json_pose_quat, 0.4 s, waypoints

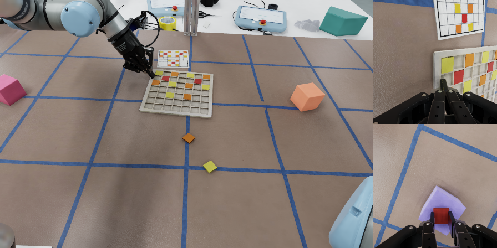R 410 -593 77, 0 0 -100, 39 -92 0, 25. L 670 129 20, -4 -55 -84, -7 -83 55, 0. Camera 14 7 500, 67 -1 -75, 3 -100 3
{"right": {"position": [0.410, -0.593, 0.077], "rotation": [0.002, -0.980, -0.198, 0.000], "gripper": 0.025}, "left": {"position": [0.670, 0.129, 0.020], "rotation": [0.285, 0.958, -0.040, -0.008], "gripper": 0.000}}

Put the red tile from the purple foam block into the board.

{"right": {"position": [0.446, -0.434, 0.094], "rotation": [-0.001, -0.991, -0.137, -0.001], "gripper": 0.000}, "left": {"position": [0.669, 0.130, 0.018], "rotation": [0.284, 0.958, -0.039, -0.011]}}
